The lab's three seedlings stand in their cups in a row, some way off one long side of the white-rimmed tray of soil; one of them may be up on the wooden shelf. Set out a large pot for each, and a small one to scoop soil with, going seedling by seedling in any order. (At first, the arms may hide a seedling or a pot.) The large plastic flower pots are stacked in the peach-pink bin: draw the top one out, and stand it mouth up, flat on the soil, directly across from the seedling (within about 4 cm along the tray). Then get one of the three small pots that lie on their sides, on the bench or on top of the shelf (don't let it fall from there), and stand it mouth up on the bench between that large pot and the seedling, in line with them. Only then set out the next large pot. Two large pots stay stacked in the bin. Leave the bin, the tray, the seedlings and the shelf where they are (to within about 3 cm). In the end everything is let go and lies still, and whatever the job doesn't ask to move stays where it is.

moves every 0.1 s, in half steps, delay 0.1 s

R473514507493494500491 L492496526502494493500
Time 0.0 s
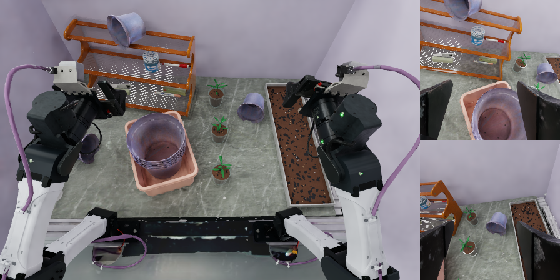C559 R568620366499502600598520501088 L439635371515511598597479488088

R448530513484490499491 L484492549507488485500
R446530515483490500493 L482490553508488484500
R441536518480492500489 L477486567512484479500
R445532516481496501490 L475474570516484474500
R434524508482494503493 L472464577520482470500
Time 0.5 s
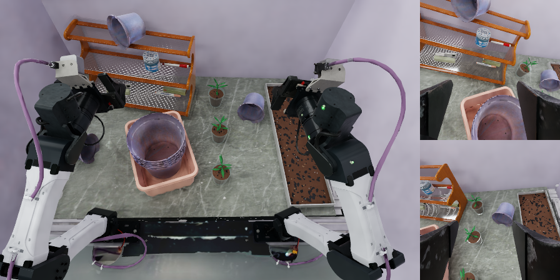C559 R556629370490515598598517507069 L436638380508512599596473496088

R454506501489496505500 L478462558521486475500
R458508503489500505490 L476464559521488475500
R452512503488500504491 L470468564523486473500
R433514500486496505494 L460456571528482470500
R451506501491498504500 L471462556524486475500
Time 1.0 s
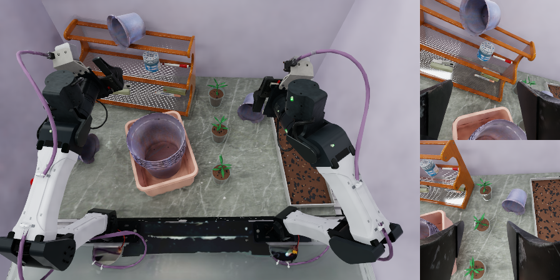C559 R542636372483527595598517513060 L431637394499506600592460503088

R454512501491500504490 L471468556522488476500
R450514499490502503490 L469466555522488476500
R433514497488498504493 L459462562524484472500
R448508501491500504500 L467468549521488477500
R451514501490502503500 L472466540520488480500
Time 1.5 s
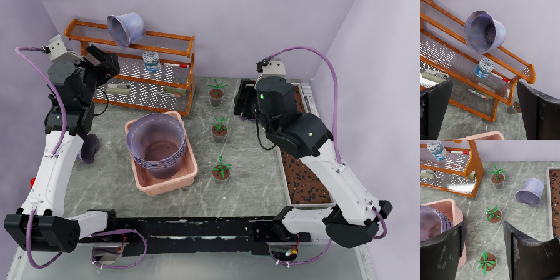C559 R529643373479537591597516516050 L426638406493502600586449507088

R450514497492502503500 L472456530524490482500
R432514495491500504500 L469454532526488481500
R449510498492502503500 L471460528521490485500
R450512499492502503500 L480466517516492488500
R449514498492504503500 L486464505514496492500
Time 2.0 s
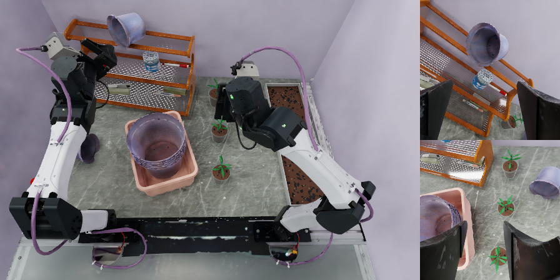C559 R517650373477545586597516517050 L423638412488497599581442508088

R435516496492502503500 L488460497514496495500
R448510496495502504500 L489460495515496497500
R449518498494502502500 L489462495513496498500
R449520495494502502500 L489462495513496498500
R436522494494502502500 L489466495510498497500
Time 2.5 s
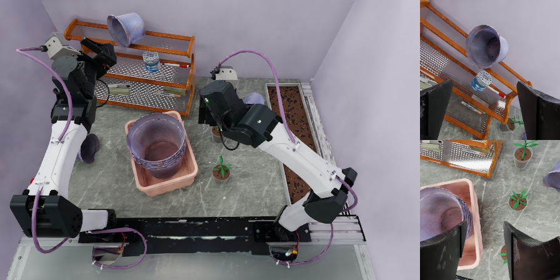C559 R506657372476551582597516519050 L423637412487496599581441508088

R448516496 L489466495510498497500
R450524497496504501500 L489466495510498497500
R453526497495504504500 L489466495510498497500
R443530497495504504500 L489466495510496497500
R454520499 L489466495510496497500
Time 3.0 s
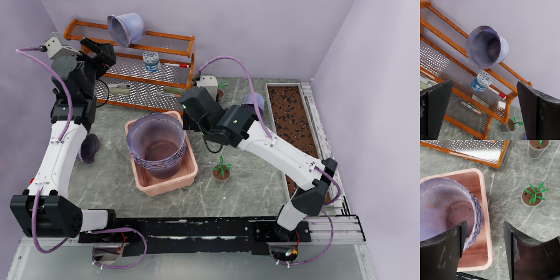C559 R494666371476558578597514520050 L423637412487496599581441508088

R461530504 L491466494510498497500
R470530507503504508500 L492466496510498497500
R471534508503504508500 L492466496510498497500
R478530507502504506500 L492466496510498497500
R480524507505502506500 L492466496510498497500
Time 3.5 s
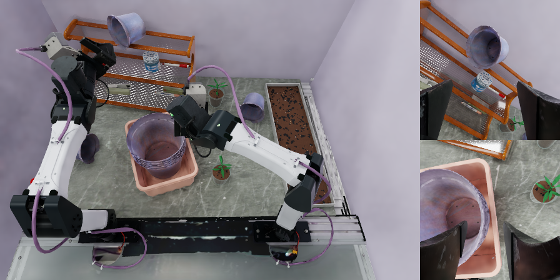C559 R489675371476560576597514519050 L423637412487496599581441508088

R486524508505502506500 L492466496510498497500
R489526505504502505500 L491466494510498497500
R492516506505502506500 L491466494510498497500
R492502506506502508500 L492468496510498497500
R494502505506502508500 L492468496510498497500
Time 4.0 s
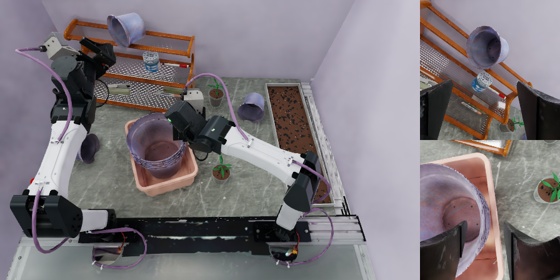C559 R488683372477561576597513519050 L423637412487496599580441508088

R496498505505502506500 L492468496510498497500
R496500505505502506500 L492468496510498497500
R496498505505502506500 L492468496509498499500
R498496504505502506500 L492470496509498499500
R500492503505502506500 L492470496509498499500
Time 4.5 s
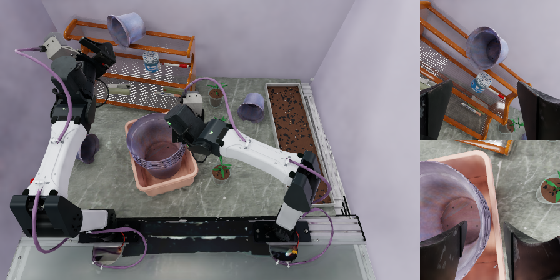C559 R487686372476560576597514519050 L422637412487495599580441508088

R500486503505502506500 L492470496509498499500
R500484503505502506500 L492470496509498499500
R501482502505502506500 L492470496509498499500
R501482502504502505500 L495470496509498499500
R501482502504502505500 L496472495509498499500
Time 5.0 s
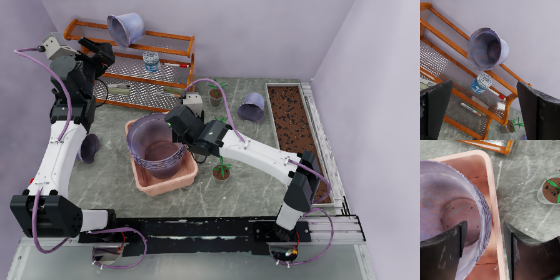C559 R487686372476560576597514519050 L422636412486495599580441508088

R503484500504502505500 L499476496507500500500
R501482502504502505500 L500484497
R503484500504502505500 L500486497
R501482502504502505500 L499486496
R503482500504502505500 L500486497
R501482502504502505500 L499486496
R501482502504502505500 L500486497
R501482502504502505500 L500486497
R501482502504502505500 L500486497
R503482500504502505500 L500486497
R501484502504502505500 L500488497
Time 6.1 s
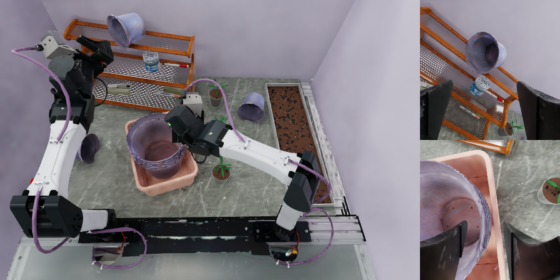C559 R487686372476560576597514519050 L422634412486493599580440507088

R501484502504502505500 L500490497
R501484502504502505500 L500494497
R503484500504502505500 L500496497
R503484500504502505500 L500496497
R503484500 L500496497
R503486500 L500496497
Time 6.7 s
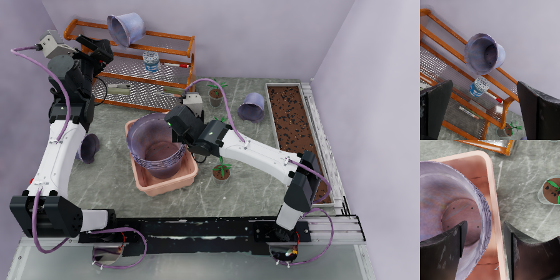C559 R487686372476560577597515519050 L422633412486492599580440506088

R503486500 L500496497
R503486500 L500496497
R501480502 L500496497
R497474502 L500496497
R497474502 L500496497
R497474502 L500496497
R498478501 L500496497
R500484500
R500486500
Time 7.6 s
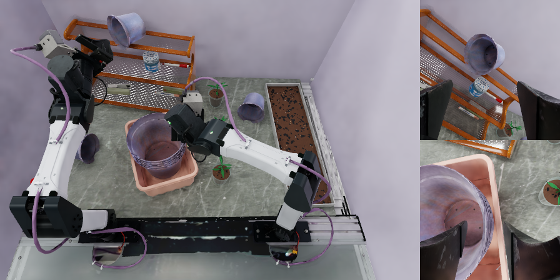C559 R486683373475559577597516519050 L422633412486491599580440506088

R500492500
R500492500
R500492500
R500492500
R500492500
R500490500
R500490500
R500492500
R500494500
R500496500
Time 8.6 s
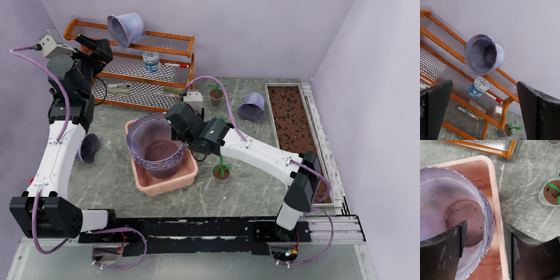C559 R487683373475559577597516519050 L422633412486491599580440506088

R500496500
R500496500
R500496500
R500496500
R500496500
R500496500
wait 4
R500504500500500500476
